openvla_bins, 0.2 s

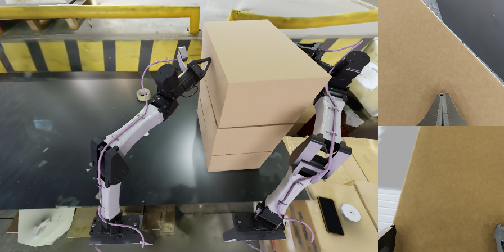R 390 -267 609, -73 -59 34, -3 53 85, 89. L 71 -243 592, 72 -68 14, 19 0 -98, 0. Camera 839, 0 -63 -78

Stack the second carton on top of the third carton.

140 129 129 129 133 134 254 116 121 133 127 124 122 38
